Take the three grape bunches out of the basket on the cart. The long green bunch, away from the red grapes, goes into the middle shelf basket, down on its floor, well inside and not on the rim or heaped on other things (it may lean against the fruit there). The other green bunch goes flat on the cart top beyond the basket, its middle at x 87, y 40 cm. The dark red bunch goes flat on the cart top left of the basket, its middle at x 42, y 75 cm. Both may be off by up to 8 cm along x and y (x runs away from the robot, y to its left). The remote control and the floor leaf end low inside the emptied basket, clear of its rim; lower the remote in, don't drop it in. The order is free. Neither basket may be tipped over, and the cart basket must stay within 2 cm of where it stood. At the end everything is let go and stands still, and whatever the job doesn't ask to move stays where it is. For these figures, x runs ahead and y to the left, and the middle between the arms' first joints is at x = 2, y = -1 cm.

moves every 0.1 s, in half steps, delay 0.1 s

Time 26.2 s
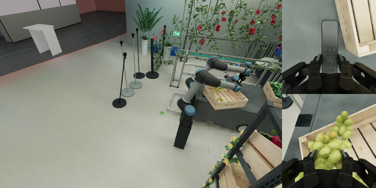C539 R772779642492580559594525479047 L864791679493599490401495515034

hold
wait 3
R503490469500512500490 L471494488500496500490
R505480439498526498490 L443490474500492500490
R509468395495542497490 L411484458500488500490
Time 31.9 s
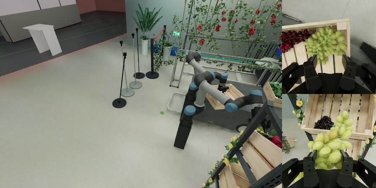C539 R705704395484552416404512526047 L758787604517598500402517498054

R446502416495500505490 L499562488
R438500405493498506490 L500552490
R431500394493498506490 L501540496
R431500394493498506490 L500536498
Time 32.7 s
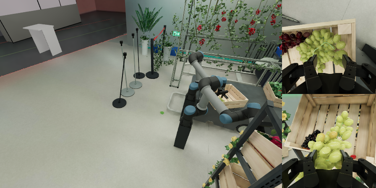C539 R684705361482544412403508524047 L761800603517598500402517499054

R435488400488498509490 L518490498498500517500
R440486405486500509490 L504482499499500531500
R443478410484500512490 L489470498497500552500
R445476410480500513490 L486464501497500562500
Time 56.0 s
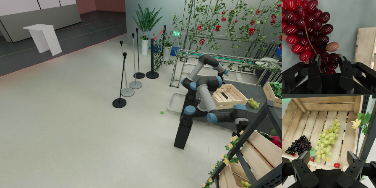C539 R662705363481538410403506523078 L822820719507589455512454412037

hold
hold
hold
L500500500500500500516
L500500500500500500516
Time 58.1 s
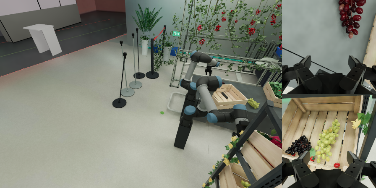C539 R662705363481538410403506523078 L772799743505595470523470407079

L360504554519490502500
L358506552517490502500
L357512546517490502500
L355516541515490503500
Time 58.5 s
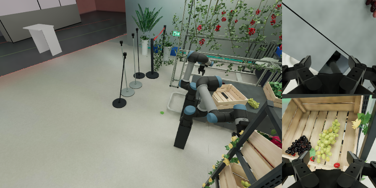C539 R662705363481538410403506523078 L747801753505598480529480407079

L355522530517488502500
L356526524515488503500
L356532514515488501500
L356536508513488501500
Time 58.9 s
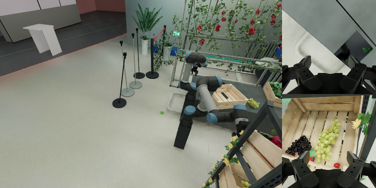C539 R662705363481538410403506523078 L723806757504599489536488407079

L358542499512488499500
L359546495510486500500
L361552484510486500500
L364554477510486500500
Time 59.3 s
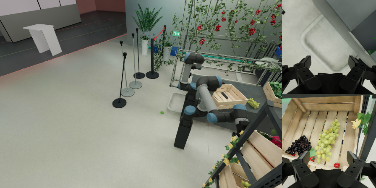C539 R662705363481538410403506523078 L694815757504600497544495410079

L368560468508486498500
L369564464506486499500
L375568456505486497500
L378572451505486497500
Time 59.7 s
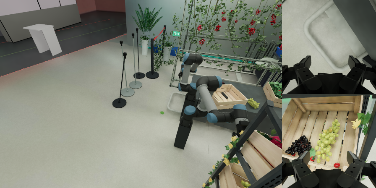C539 R662705363481538410403506523078 L670826752505600502552499414079

L381574447503486497500
L383576442503486497500
L386576439503488497500
L388578437503488495500
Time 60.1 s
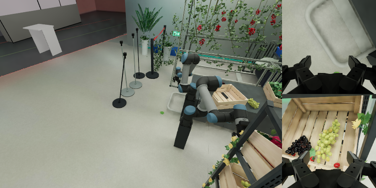C539 R662705363481538410403506523078 L648840742506600505559500419079

L389578437501488496500
L389578435503486495500
L393578432503486497500
L396580429503488497500
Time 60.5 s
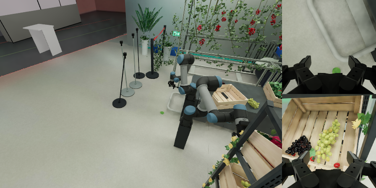C539 R662705363481538410403506523078 L628854730508599507566500424079

L399582426502490498500
L401582424502490498500
L408584418502490498500
L413584415503492497500
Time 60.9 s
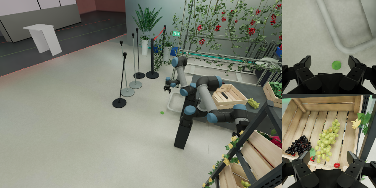C539 R662705363481538410403506523078 L610869715509599508571499429079

L426588408503494497500
L435586402
L448588395
L453588392
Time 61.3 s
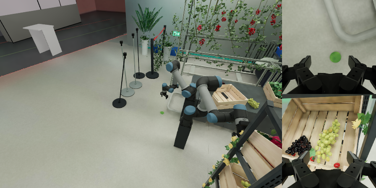C539 R662705363481538410403506523078 L597885698511599510573499432079

L464602402
L469614415
L481626445
L491628467
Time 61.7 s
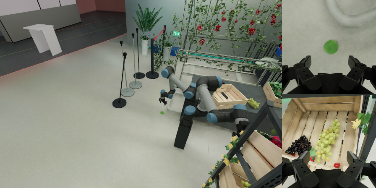C539 R662705363481538410403506523078 L591905680511599510573499432079

L498604490
L499578496
L497536503
L497516503
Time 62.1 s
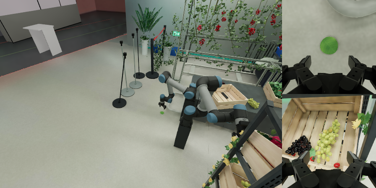C539 R662705363481538410403506523078 L591922677511599510573499432079

L495500503
L495498503
L497498503
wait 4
L504530507
L507562511
L514594515
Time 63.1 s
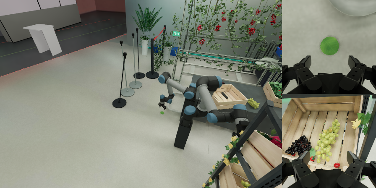C539 R662705363481538410403506523078 L591926678510599510573499432079

L516602517
L518596516
L517586513
L513564505
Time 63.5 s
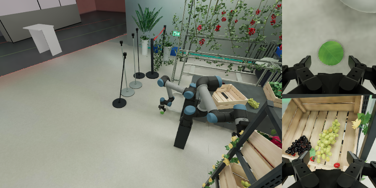C539 R662705363481538410403506523078 L593943681510599510573500432079

L509552502
L504528499
L504514499
L506504499
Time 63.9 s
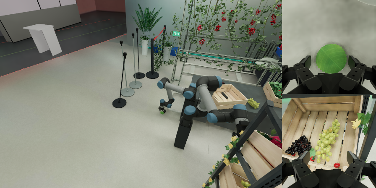C539 R662705363481538410403506523078 L593951682510599510573500432079

L506504499
L506502499
hold
hold
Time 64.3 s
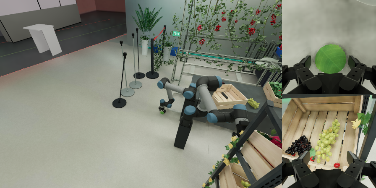C539 R662705363481538410403506523078 L594951682510599510573499432079

L502504500
L502504500
L500506500
L500506500
L500506500
L502506500
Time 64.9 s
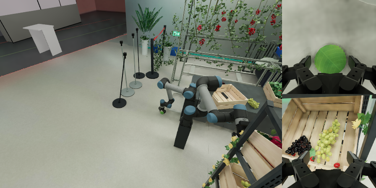C539 R662705363481538410403506523078 L594952682510599510573499432079

L500506500
L500506500
L500506500
L500506500
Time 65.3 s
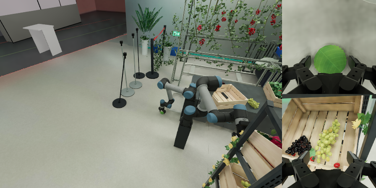C539 R662705363481538410403506523078 L594953682510599510573499432079

L500506500
L500506500
L502506500
L500506500
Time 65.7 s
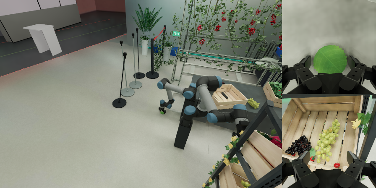C539 R662705363481538410403506523078 L594954682510599510573499432079

L500506500
L500506500
L500500500
L500500500
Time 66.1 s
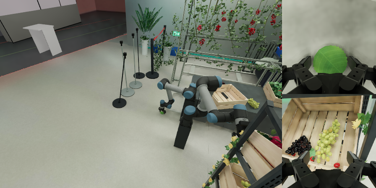C539 R662705363481538410403506523078 L594955682510599510573499432079

L500498500
L500496500
L500494500
L500496500
hold
L498492500
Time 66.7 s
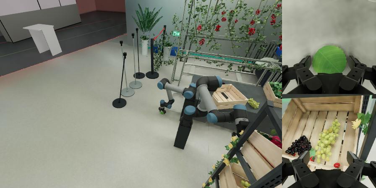C539 R662705363481538410403506523078 L594954681511599510573499432079

L498486500
L496486501
L497492503
L497496503500500502477
L496496501500500502477
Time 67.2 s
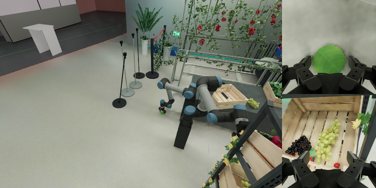C539 R662705363481538410403506523078 L595953681511599510573499432078

L496496501500500500479
L500492498500500500490
L496494501500500500491
L500500500
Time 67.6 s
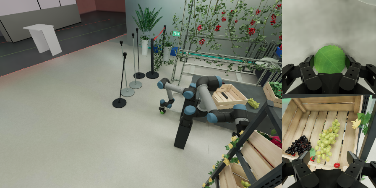C539 R662705363481538410403506523078 L595952681511599510573499432064

L500500500
L502502500500500500514
L499488496
L500490498
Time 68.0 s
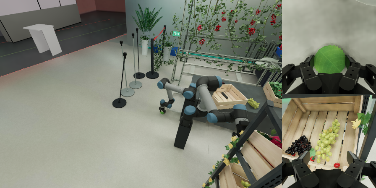C539 R662705363481538410403506523078 L595952681511599510573499432069

L498490498500500500482
L498498500500500500479
L493470497500500500480
L490438494500500500494
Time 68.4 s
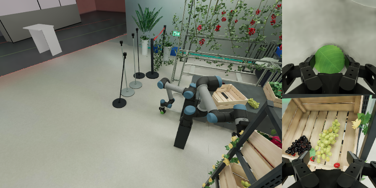C539 R662705363481538410403506523078 L595951681511599510573499432059

L500500500
L500500500
L500510500
L494476499
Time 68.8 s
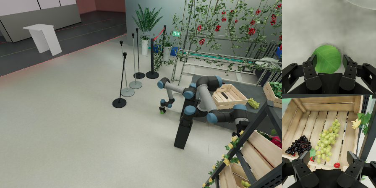C539 R662705363481538410403506523078 L595949681511599510573499431056

L496498501
hold
hold
L493504504500500500523
L489508507500498502523
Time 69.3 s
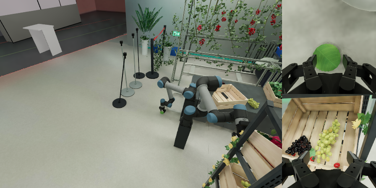C539 R662705363481538410403506523078 L595947681511599510573499431057

L486520511500498502521
L490528508500500502508
L493522506
L498510500
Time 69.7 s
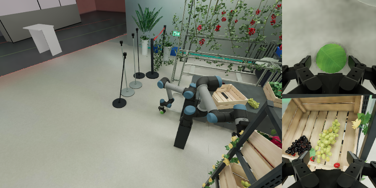C539 R662705363481538410403506523078 L593951682510599510573500432079

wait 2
L502502500
L502504500
L502506500
L500506500
L502506500
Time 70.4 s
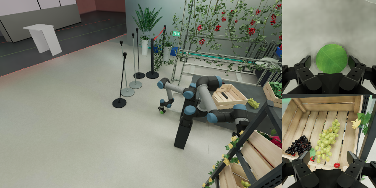C539 R662705363481538410403506523078 L593952682510599510573500432079

L502506500
L502508500
L500506500
L502506500
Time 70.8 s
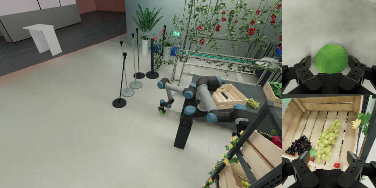C539 R662705363481538410403506523078 L593953682510599510573500432079

L502506500
L502508500
L500506500
L502506500
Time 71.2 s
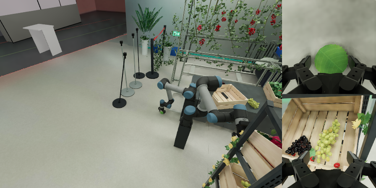C539 R662705363481538410403506523078 L593954682510599510573500432079

L502506500
L500500500
L500500500
L500498500
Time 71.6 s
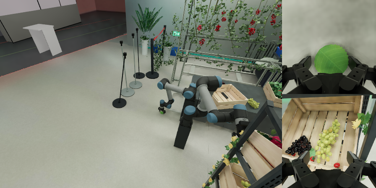C539 R662705363481538410403506523078 L593954682510599510573500432079

L500496500
L500494500
L500496500
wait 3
L502492498
L505486497
L503488497
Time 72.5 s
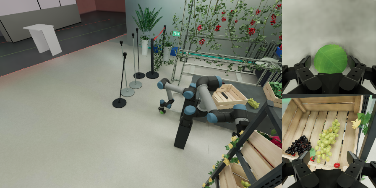C539 R662705363481538410403506523078 L593954682510599510573500432079

L500494500
L497498503
L497498503
L496498501
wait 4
L498500502
L497500503
hold
hold
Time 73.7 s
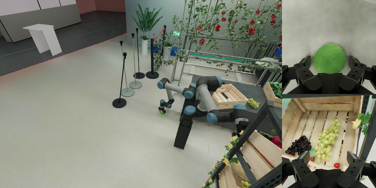C539 R662705363481538410403506523078 L593953682510599510573500432079

hold
hold
L500502500
hold
hold
L504502499
hold
hold
L503502497
L503502497
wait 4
L502502498
L502502498500500498477
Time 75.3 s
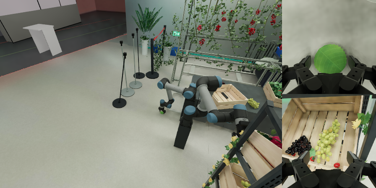C539 R662705363481538410403506523078 L593953682510599510573500432079

L502502498500500498477
L500500500500500500479
L498494500500500500490
L495492503500500502491
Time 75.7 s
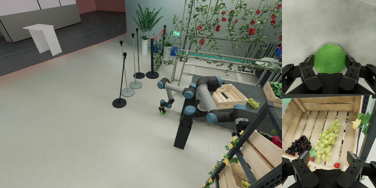C539 R662705363481538410403506523078 L594952681511599510573499432065

L495492503500500502492
L497492503500500502492
L495496505
L495496505
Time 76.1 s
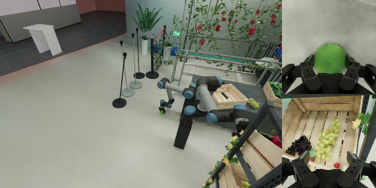C539 R662705363481538410403506523078 L594952681510599510573499432064

L495498503
L495498503
L494468501
L491440498
L488402492
L485386487
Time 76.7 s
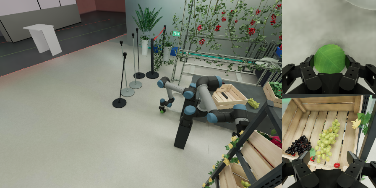C539 R662705363481538410403506523078 L594945681510599510573499431064

L487388487
L490406490
L495450495
L497478497
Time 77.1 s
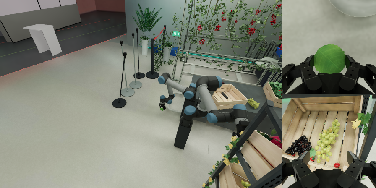C539 R662705363481538410403506523078 L592927679510599510573499431063

hold
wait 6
L500470508
L501440514
L505396530
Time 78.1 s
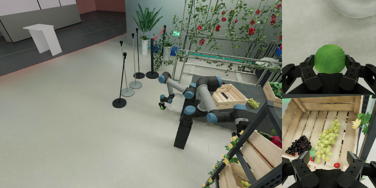C539 R662705363481538410403506523078 L591925679510599510573499432063

L509376541
L517364560
L525368568
L538378580
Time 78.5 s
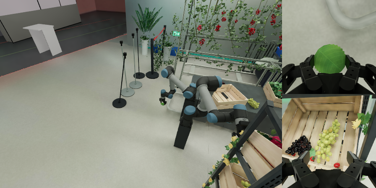C539 R662705363481538410403506523078 L593901687510599510573499432063

L544384586
L552394597
L555398600
L560402603
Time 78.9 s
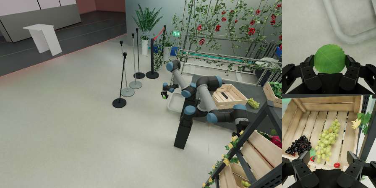C539 R662705363481538410403506523078 L601880703510599510573499432063

L558402602
L562402601
L563404599
L570402595
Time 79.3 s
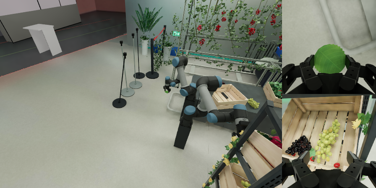C539 R662705363481538410403506523078 L612862721510599510573499432063

L576402592
L586402581
L591402578
L601402568
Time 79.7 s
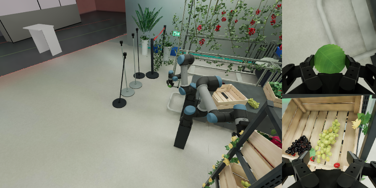C539 R662705363481538410403506523078 L624847734510599509573499432063

L606404562
L614408550
L617410546
L622414534
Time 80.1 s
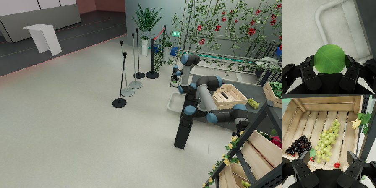C539 R662705363481538410403506523078 L643830745510599509573499432063

L625414529
L630418520
L631420518
L635424509
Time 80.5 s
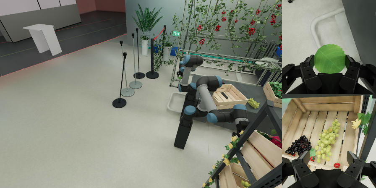C539 R662705363481538410403506523078 L668813750510599510573499432063

L636426504
L638428496
L638430492
L637432482
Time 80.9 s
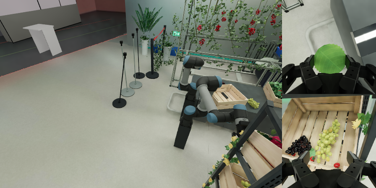C539 R662705363481538410403506523078 L692800750510599510573499432063

L637434473
L634438458
L631442446
L626448429
